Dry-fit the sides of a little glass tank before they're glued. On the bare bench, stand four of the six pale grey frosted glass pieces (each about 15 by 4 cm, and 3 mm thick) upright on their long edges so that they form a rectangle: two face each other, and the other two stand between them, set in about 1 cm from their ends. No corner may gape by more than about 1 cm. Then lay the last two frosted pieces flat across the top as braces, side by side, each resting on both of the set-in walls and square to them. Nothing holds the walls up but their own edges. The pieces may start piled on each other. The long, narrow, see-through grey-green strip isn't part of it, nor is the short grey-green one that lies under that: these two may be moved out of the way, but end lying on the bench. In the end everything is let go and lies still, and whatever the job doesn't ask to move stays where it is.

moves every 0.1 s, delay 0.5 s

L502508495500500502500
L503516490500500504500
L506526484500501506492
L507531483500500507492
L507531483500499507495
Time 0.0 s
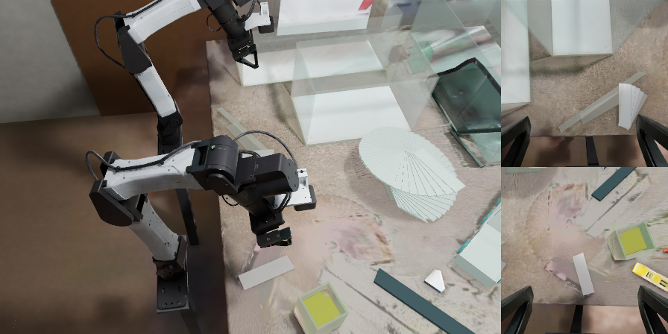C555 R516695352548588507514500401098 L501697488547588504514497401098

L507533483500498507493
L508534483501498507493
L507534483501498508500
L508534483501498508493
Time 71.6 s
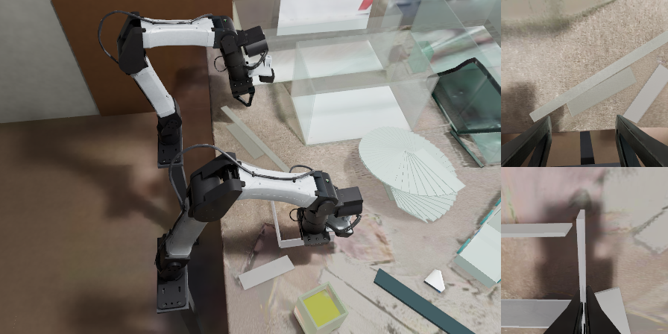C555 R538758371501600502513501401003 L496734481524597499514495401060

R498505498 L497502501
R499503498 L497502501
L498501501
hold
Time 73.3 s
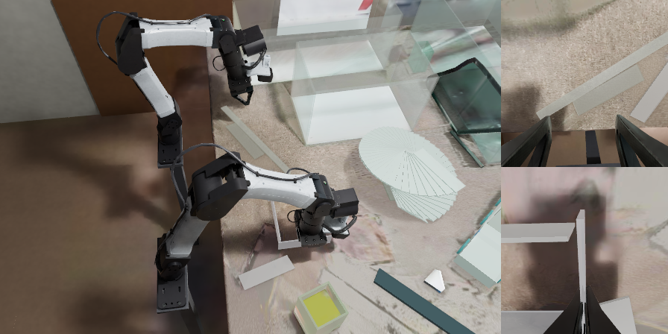C555 R536764372500600500512500401003 L495734483524597501512498401060

R499504500
R499504500
R499504500
R499504500
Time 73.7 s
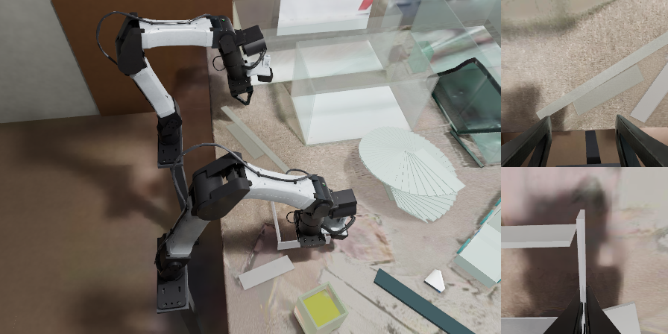C555 R536766373500600500512500401003 L495734483524597501512498401060

R499504500
R499504500
R499504500
R499504500
R499502500499500501514
R499500500499500501507
R499499500500500501532
R500497500500500500527
R500497500500500500514
R500497500
R500497500
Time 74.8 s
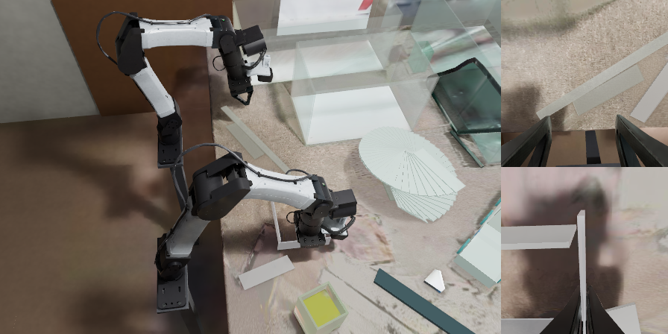C555 R536766373500600500512500401009 L495734483524597501512498401060

R500497500
R500493500
R501490500
R503480500500500498506
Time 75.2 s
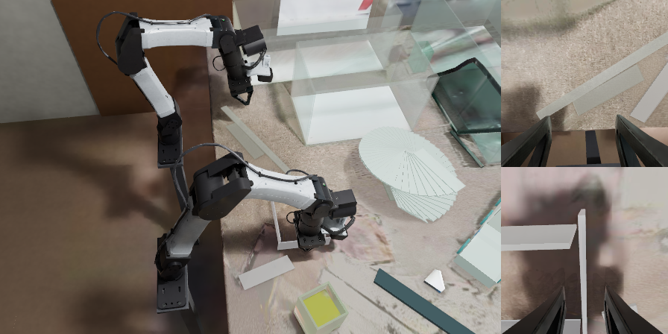C555 R536766373500600499512499401038 L495734483524597501512498401060

R506471501501500497506
R508460500501500495505
R508452499502499493500
R496458490502496493507
R487465482502493492506
R479475479502491494500
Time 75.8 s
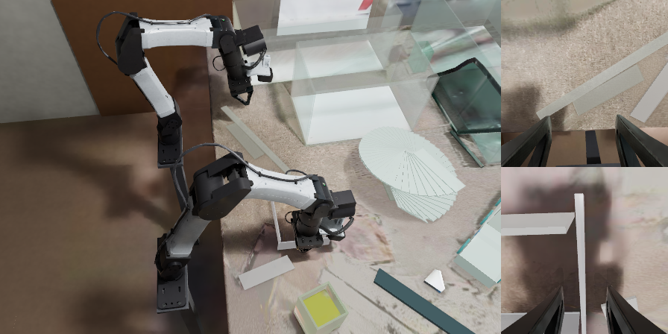C555 R534766372495600498512499401042 L495734483524597501512498401060

R472486473501489496508
R469491472500488498508
R468492471500487497500
R479491479501489496500
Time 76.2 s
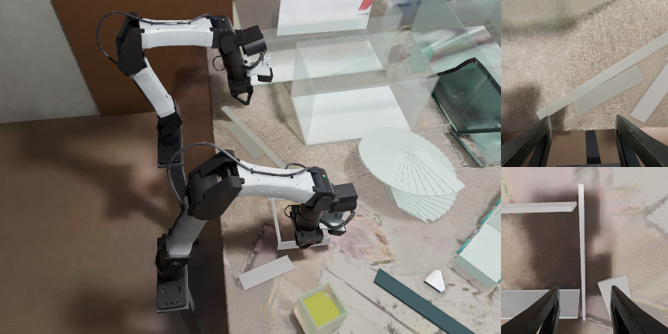C555 R532757372496600498513499401049 L495734483524597501512498401060

R482498481501489496508
R484505483501489496508
R481508483500489498500
R485505485500490497500
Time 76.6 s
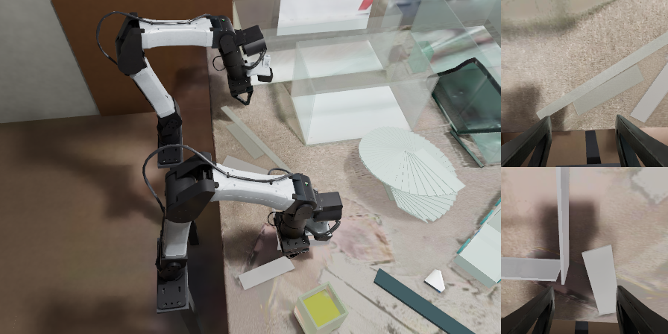C555 R521754364496600499521500402058 L495734483524597501512498401060

R491501489501492497500
R494502491501493497505
R497503493500494497500
R497503494500495497500
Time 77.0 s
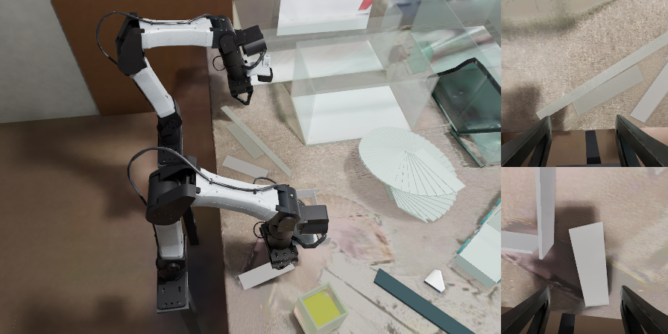C555 R514756358497600499529500404066 L495734483524597501512498401060

R497502494500496497500
R497502494501496497500
R498502494501497497500
R498501494501497497500
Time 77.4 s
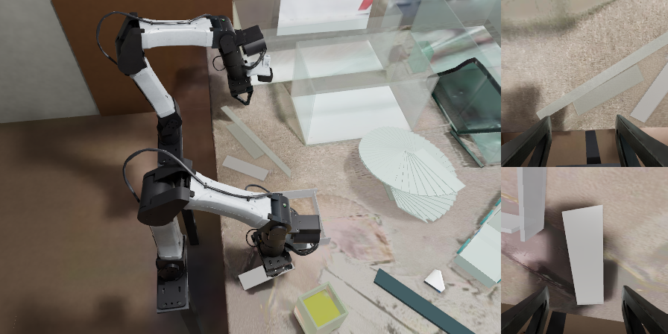C555 R510759355497600499535500406069 L495734483524597501512498401060

R500499496500497496500
R500496496500498497500
R501495497500498497500
R502494497501498497500
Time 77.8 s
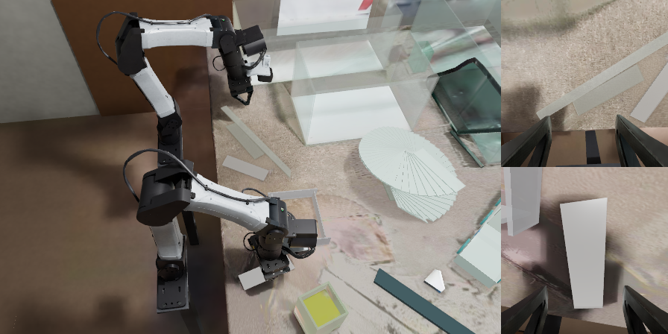C555 R509762354497600499538500408070 L495734483524597501512498401060

R502494497501499497500
R502494497501499497500
R501495498500499497500
R501497499
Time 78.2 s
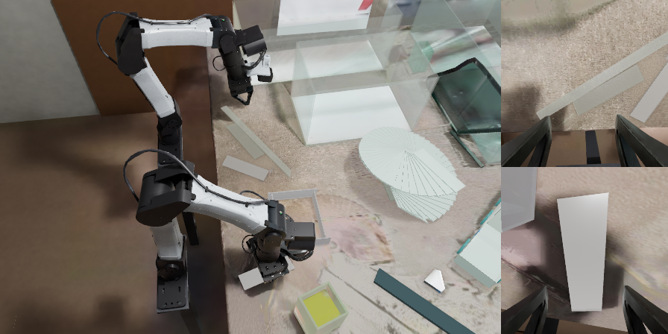C555 R508763354497600499539500408070 L495734483524597501512498401060

hold
hold
hold
R500507500
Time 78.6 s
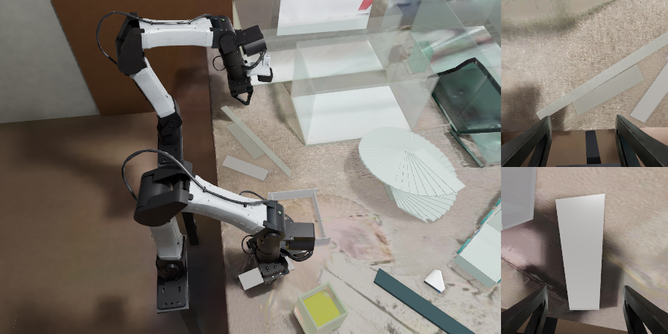C555 R508762353499600499540500408070 L495734483524597501512498401060

R500512501
R498516501
R498516502
R497516502
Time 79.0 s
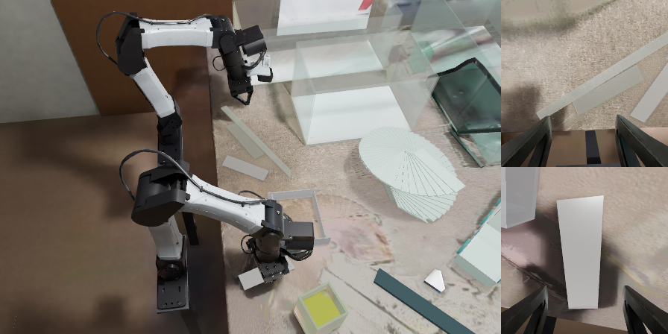C555 R509761353500600499541499409070 L495734483524597501512498401060

R497515502500500503500
R497512502500500503500
R497512502500500503500
R497513502500500503500
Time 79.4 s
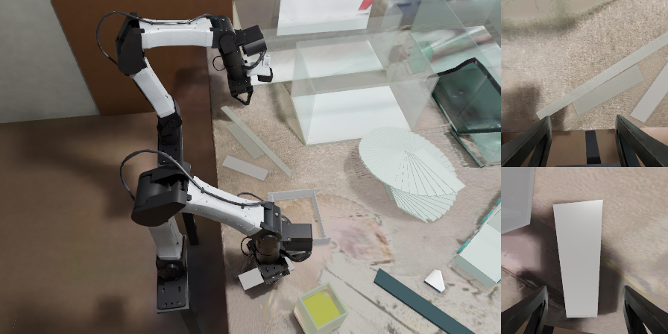C555 R509764353503600499541498409070 L495734483524597501512498401060

R497512502500500504500
R496511502500500504500
R497510502
R498508502
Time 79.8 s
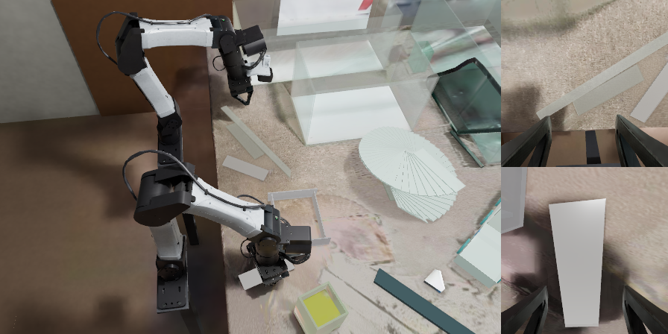C555 R509767353503600499541498409070 L495734483524597501512498401060

R497507502
R498507501
R498506501
R497506502
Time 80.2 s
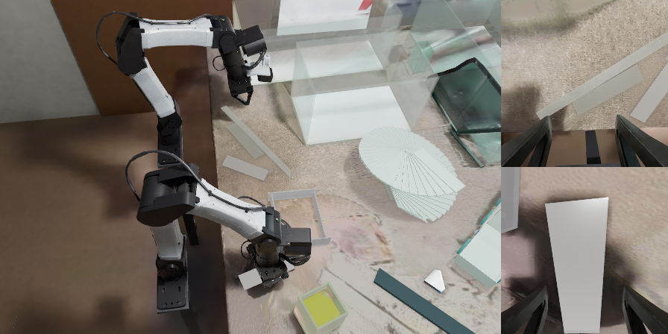C555 R509769353502600499541498409070 L495734483524597501512498401060

R498504502
R499502501
hold
hold
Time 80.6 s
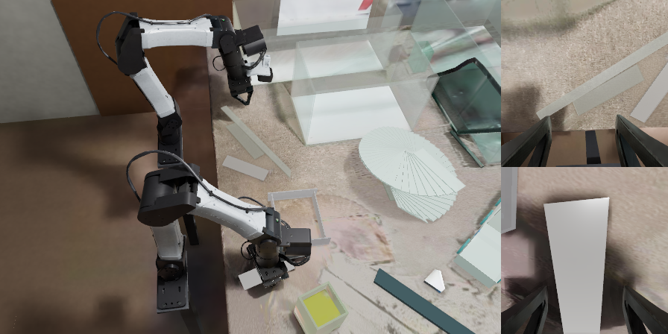C555 R509770353502600499541498409070 L495734483524597501512498401060

R500501501
R500502500
R500502500
R500502501
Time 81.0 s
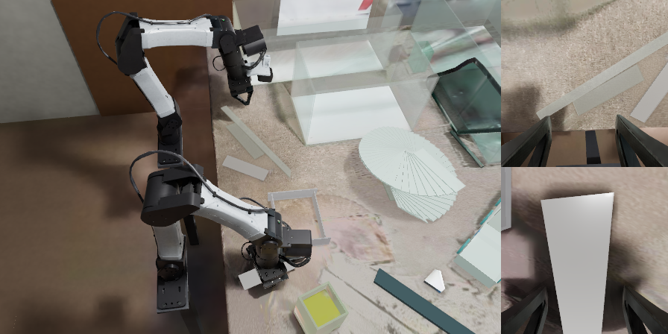C555 R508771353500600499541499409070 L495734483524597501512498401060

R500502501
R500502500
R500502500
R500502500
R500502500
R500502501
R500502500
R500502500
R499502501500500500466
R499501502500500500466
R498495501500500500484
R498489500500500501495
R499474502500502500495
R503459503500504499495
R515446506500508495505
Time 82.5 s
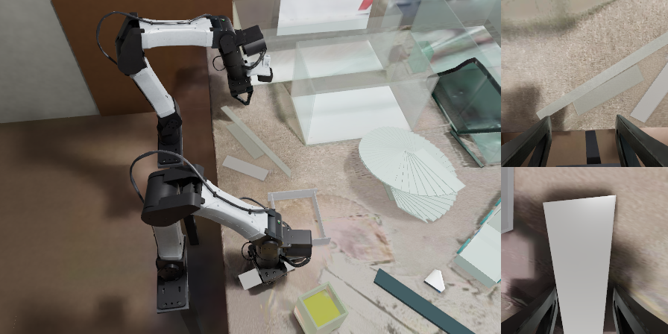C555 R509771353500600500541500409047 L495734483524597501512498401060

R525438509500510491500
R531451519500511491500
R534465528500512491500
R530477529500511494500
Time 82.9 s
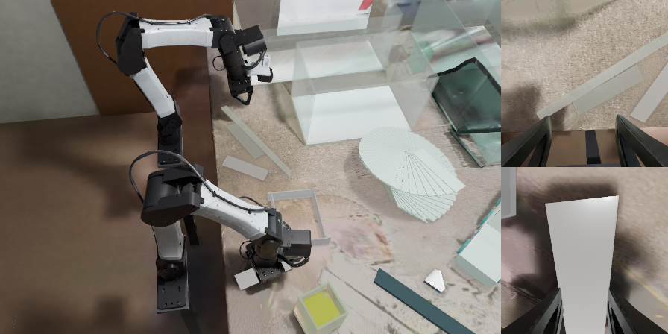C555 R505769353494600500540502408042 L495734483524597501512498401060

R528486530501512497500
R529489531501511497500
R532489535501511497500
R524488526501509497500
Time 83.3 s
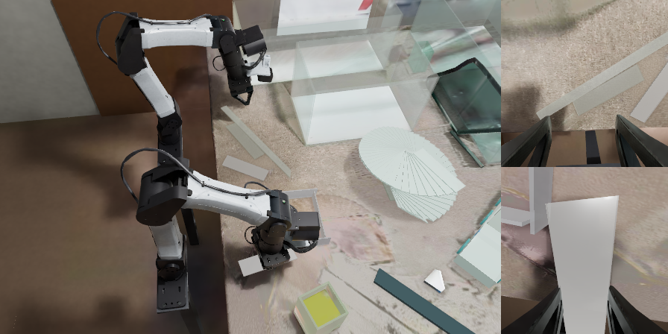C555 R511755358497600499533501406042 L495734483524597501512498401060

R524489525501509497500
R523489524501509497500
R524490526501507497500
R520491522501507497500
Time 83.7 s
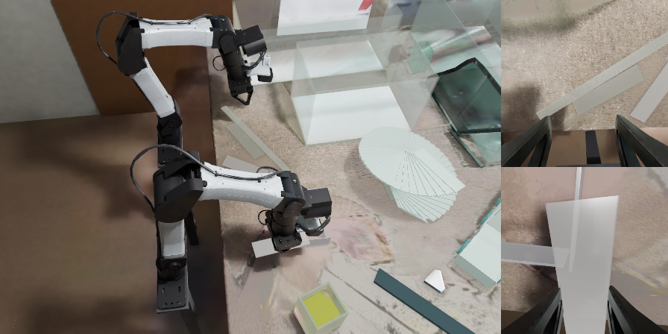C555 R519754368498600499525500403042 L495734483524597501512498401060

R516490515501505497500
R513493512501504497500
R512495510501503497500
R511496510501502497500
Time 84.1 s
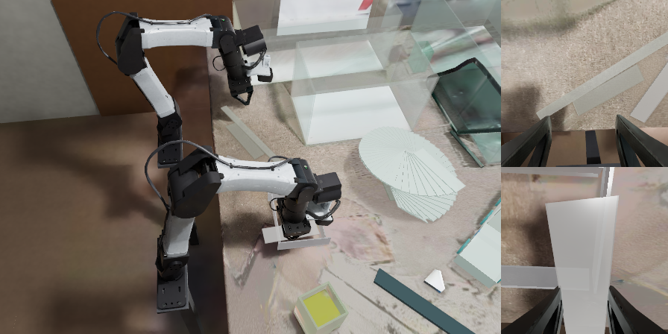C555 R525754376498600499518499402042 L495734483524597501512498401060

R511496509501501497500
R512494509501501496500
R513494509501500496500
R513495509501500496500
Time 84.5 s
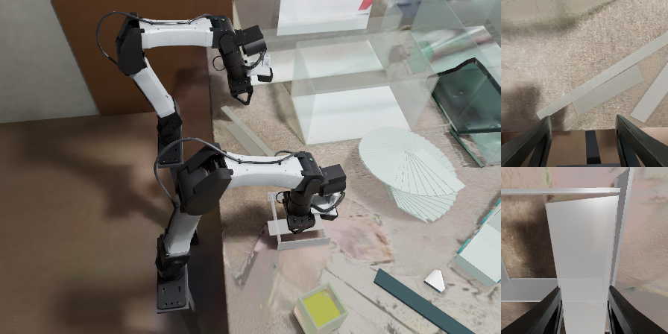C555 R528755381498600499514499401042 L495734483524597501512498401060

R513495508501500496500
R511493506501500496500
R511491505501500496500
R510490504501500496500
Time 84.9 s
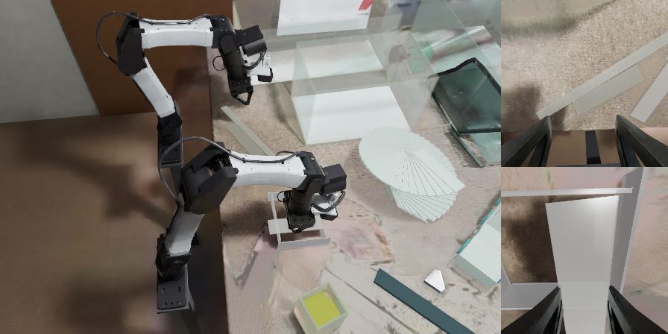C555 R529757382496600498512499401042 L495734483524597501512498401060

R510490504501500496500
R510490504501500496500
R510490504501500496500
R507492503501500497500
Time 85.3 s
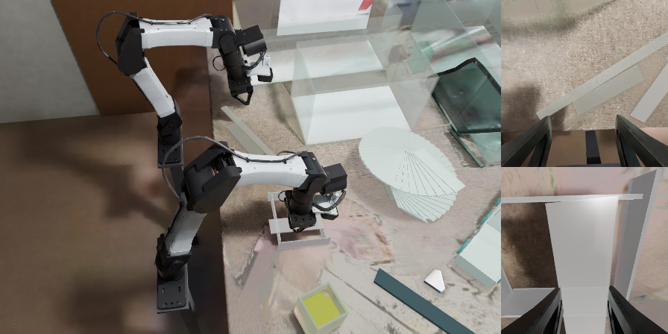C555 R530758383496600498512499401042 L495734483524597501512498401060

R503495502
R501497501
R501498501
hold
hold
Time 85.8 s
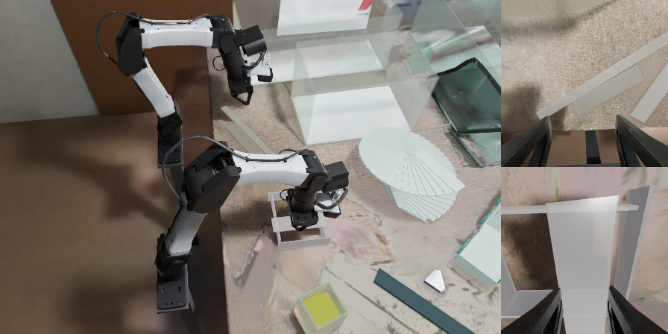C555 R532757384499600499512499401042 L495734483524597501512498401060

hold
R500502500
R500505500
R500505499
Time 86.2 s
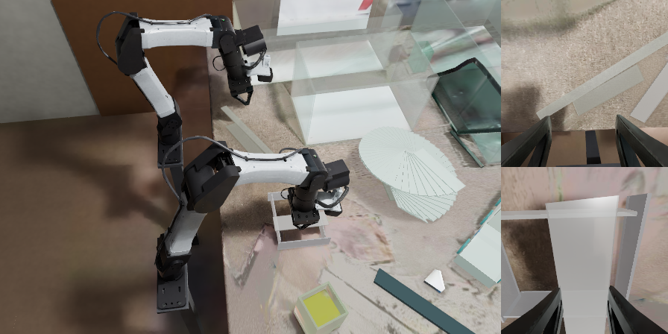C555 R532756385500600499512499401042 L495734483524597501512498401060

R500508499
R499511499
R497513499
R495514498
R493514497499500503500
R492514496499500504500
R491513496499500504500
R491512496499500504500
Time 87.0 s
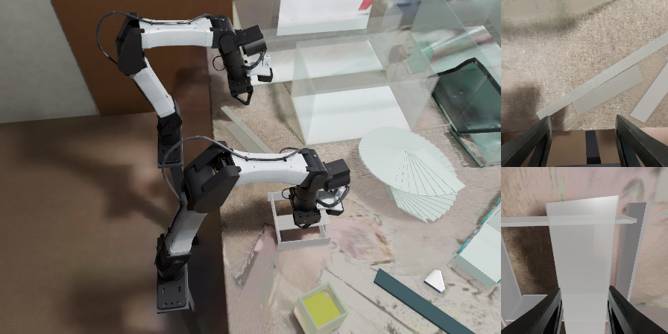C555 R534756385502600500512500401043 L495734483524597501512498401060

R491511497499500503500
R492511497499500503500
R494508497
R497505498
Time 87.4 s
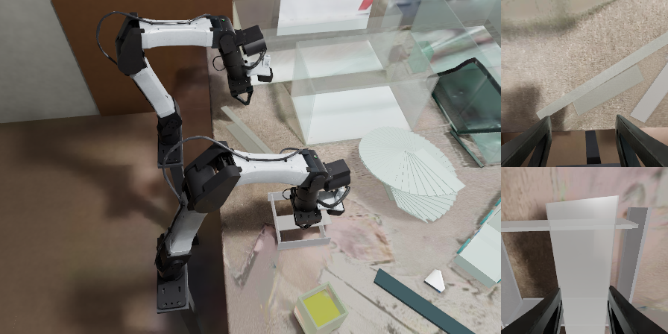C555 R534757385503600501512500401043 L495734483524597501512498401060

R498503499
hold
hold
hold
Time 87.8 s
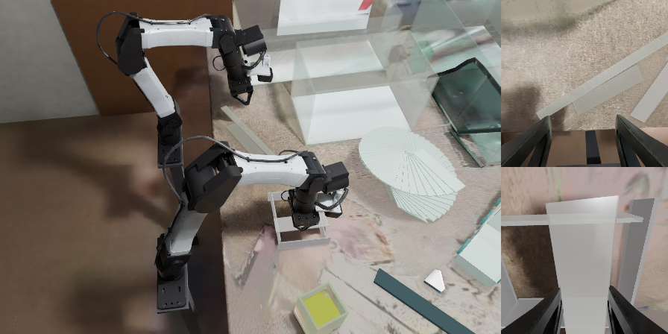C555 R533759385501600500512500401043 L495734483524597501512498401060

hold
R500500500500500500514
hold
R500500500500500500496
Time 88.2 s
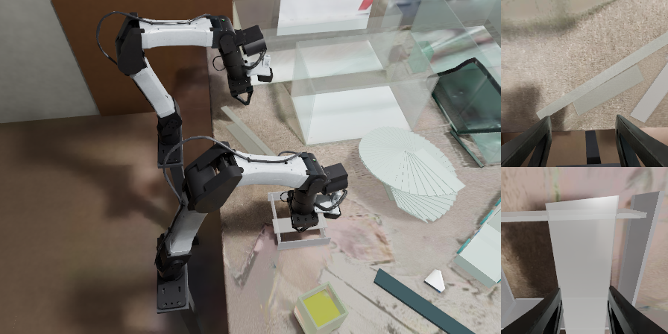C555 R532760385500600500512500401043 L495734483524597501512498401060

R500500500500500500490
hold
hold
hold
hold
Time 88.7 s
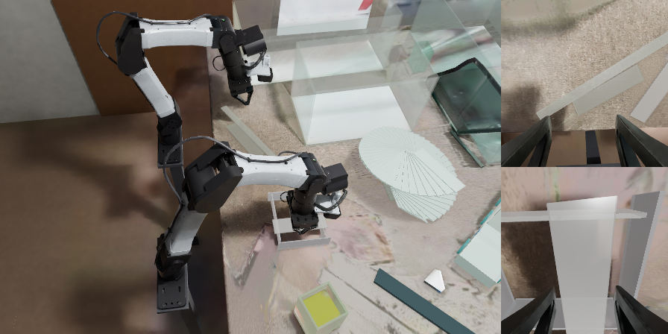C555 R532760385500600500512500401052 L495734483524597501512498401060

R500500500500500500521
R500500500500500500521
R500500500500500500510
hold
hold
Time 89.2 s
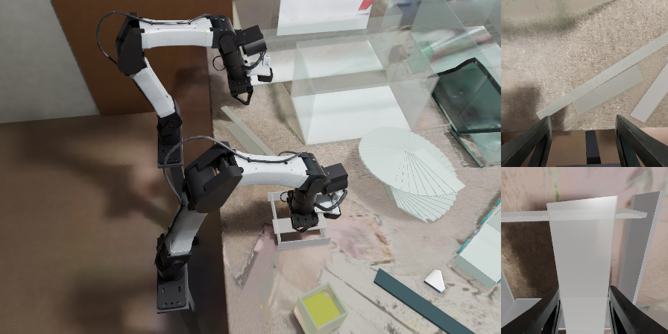C555 R532760385500600500512500401045 L495734483524597501512498401060

hold
R500498500
R500497500
R500494500
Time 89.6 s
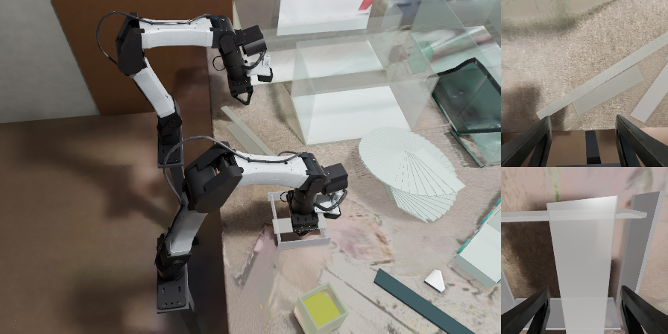C555 R532760385500600500512500401066 L495734483524597501512498401060

R501490500
R501482502
R502473504
R498472518501504497500
R492475531502507496500
R490479532502508495500
R488480533502510495500
R486480533503513495500
R481481537503514495500
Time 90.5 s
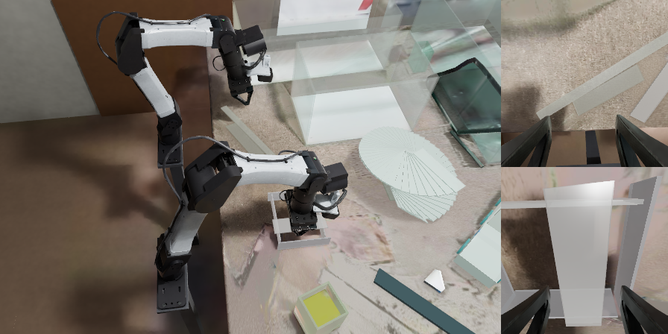C555 R530758384496600498512499401066 L495734483524597501512498401060

R487483526502511496500
R485485525502512497500
R483487528502513497500
R478487535502513497500
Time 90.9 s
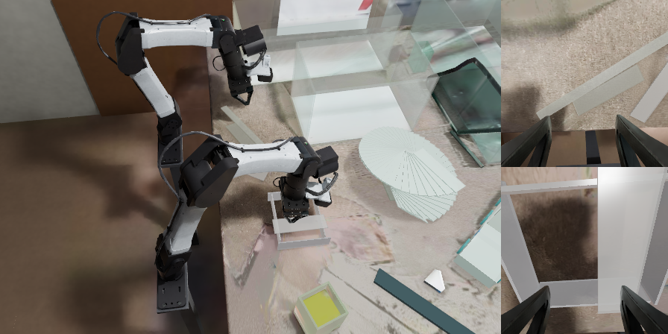C555 R525756396496600498506498400066 L495734483524597501512498401060

R484487526502511497500
R485487525502512497500
R484487528503513497500
R480487536503513497500
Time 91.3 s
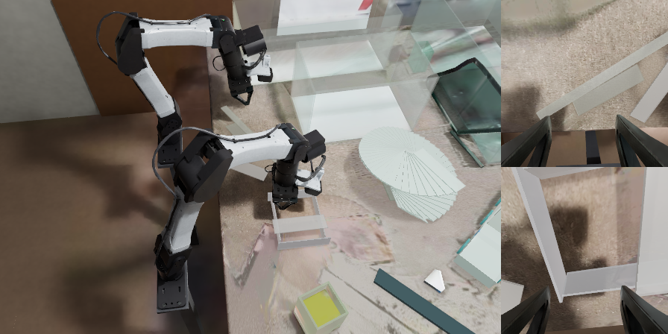C555 R520755404497600498497498400066 L495734483524597501512498401060

R487486528503511497500
R489487529503512498500
R486490532502513498500
R481493539502513499500
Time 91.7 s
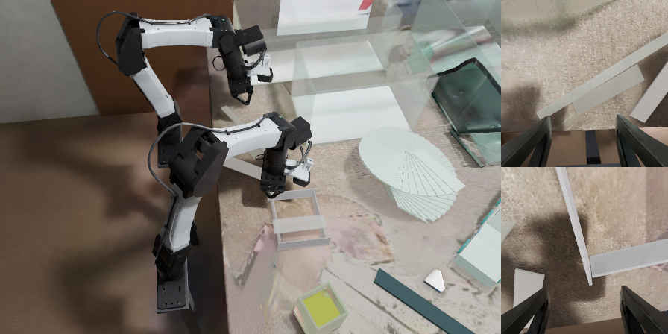C555 R513755413498600498489497401066 L495734483524597501512498401060

R480502537501513499500
R485507531502514499500
R489509525502513499500
R493506522502511499500
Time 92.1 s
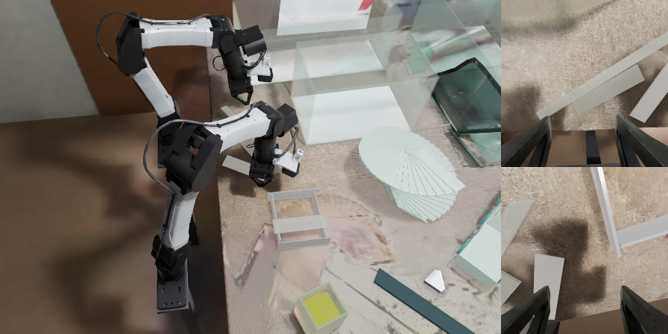C555 R507754422499600499480499402066 L495734483524597501512498401060

R493504518501509499500
R496503516502507499505
R498501516503506498505
R499500514503505499500
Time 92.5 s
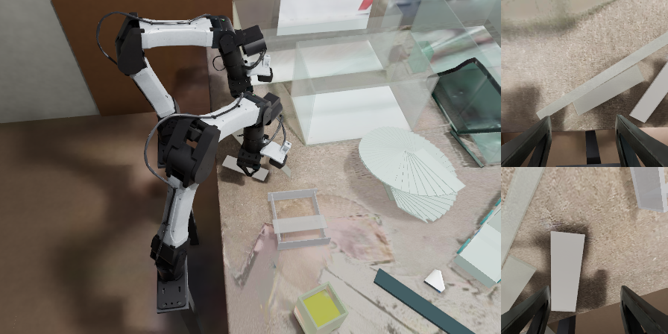C555 R500756432499600498470498405066 L495734483524597501512498401060

R498501512502504499500
R498502512502503499500
R497502512502503499500
R497501510
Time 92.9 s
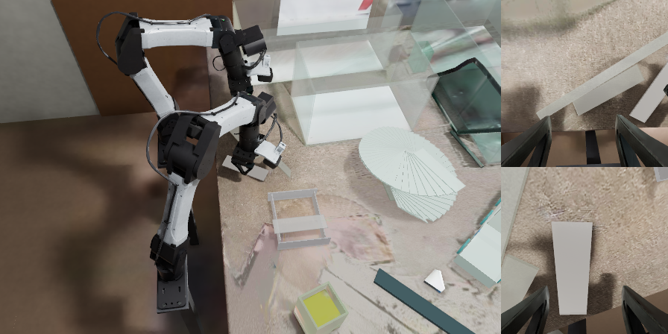C555 R497760436498600498463497407069 L495734483524597501512498401060

R498500508
R499499506
R500498506
R500497506
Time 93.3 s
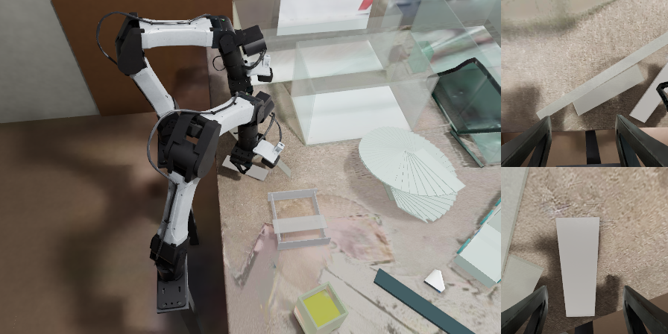C555 R496762438499600499460499409070 L495734483524597501512498401060

R500497506
R500497506
R501497505
R502496504
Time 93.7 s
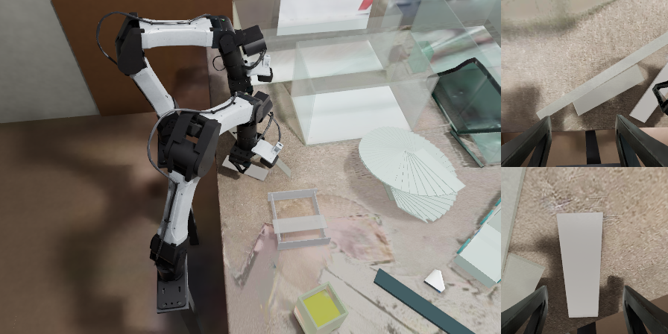C555 R496763439499600499458499409070 L495734483524597501512498401060

R502497503
R501498502
hold
hold
hold
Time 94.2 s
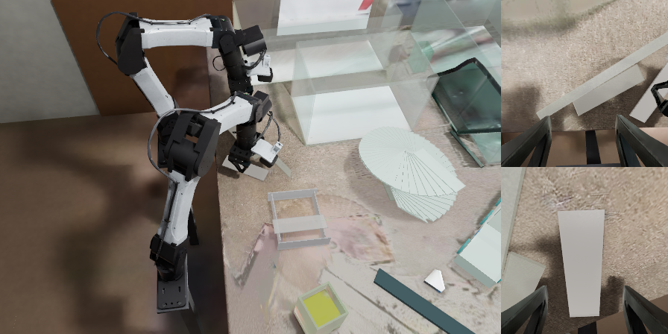C555 R495763440499600499458499409070 L495734483524597501512498401060

R498505500
R496511501
R494515500
R491519496497499502500
R490520492496499502500
R491520492496499502500
R493515491497500502500
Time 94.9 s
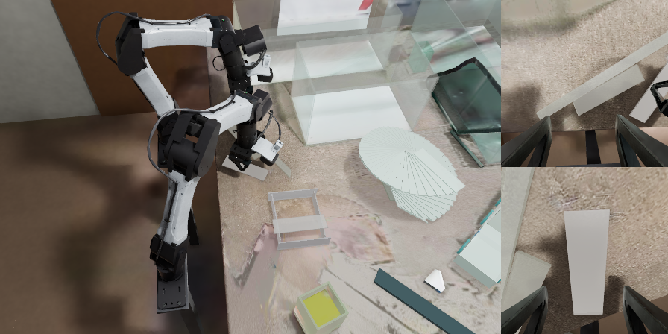C555 R496762442501600502458502409070 L495734483524597501512498401060

R494514491497500502500
R495515491497500502500
R495515491497500502500
R495514491497500502500
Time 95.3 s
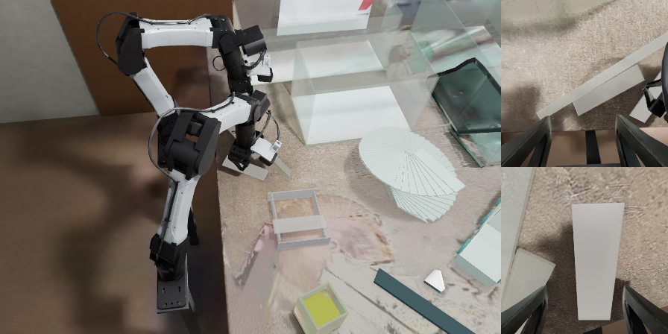C555 R495765443501600502459502409070 L495734483524597501512498401060

R495513491497500502500
R495511491497500502500
R495510491497500502500
R495510491497500502500
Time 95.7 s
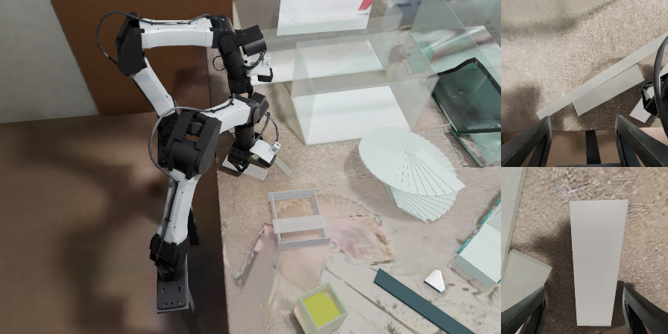C555 R495767443501600502459502409070 L495734483524597501512498401060

R495509491497500502500
R495509491497500502500
R496507493
R497504496
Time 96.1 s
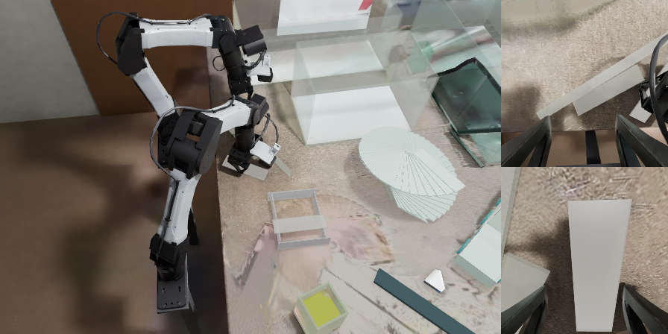C555 R495769443501600502459502409070 L495734483524597501512498401060

R499501498
hold
hold
R500500499500500500466
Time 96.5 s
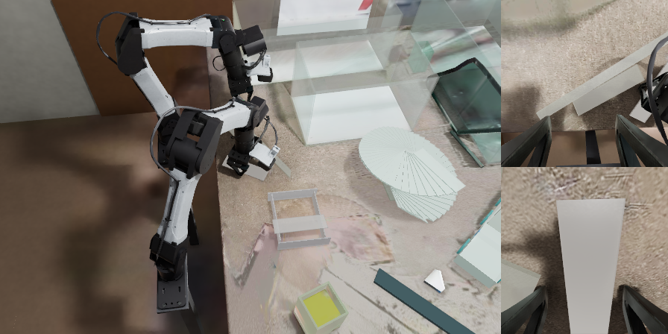C555 R494770441500600500459500409070 L495734483524597501512498401060

R500500499500500500466
R499495499500500500484
R499490499500500500495
R501476498500497500495
